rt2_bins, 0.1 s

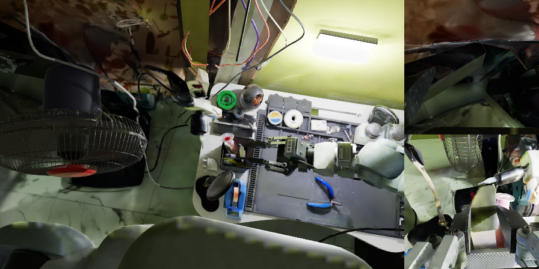R 290 -29 129, -4 94 -34, 100 4 1, 29. L 424 564 161, 50 -30 -82, -51 -86 0, 101. Camera 107 36 974, 23 5 -97, 21 -98 0

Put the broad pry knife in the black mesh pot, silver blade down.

0 128 128 126 128 128 128 255 128 128 128 128 128 128 0
